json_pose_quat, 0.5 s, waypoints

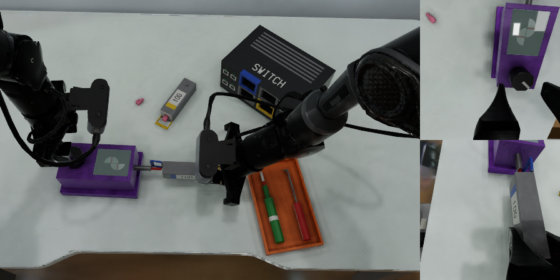R 293 0 46, 9 61 -78, 100 -3 9, 24. L 315 235 118, 0 -1 -100, -100 -4 0, 51. Camera 1 0 707, 48 -1 -88, 0 -100 1
{"right": {"position": [0.293, 0.000, 0.046], "rotation": [0.195, -0.667, -0.668, -0.264], "gripper": 0.024}, "left": {"position": [0.315, 0.235, 0.118], "rotation": [0.002, 0.721, -0.693, 0.003], "gripper": 0.051}}

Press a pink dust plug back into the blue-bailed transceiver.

{"right": {"position": [0.289, -0.028, 0.065], "rotation": [0.233, -0.720, -0.605, -0.246], "gripper": 0.000}, "left": {"position": [0.381, 0.205, 0.111], "rotation": [0.005, 0.803, -0.596, 0.019], "gripper": 0.035}}
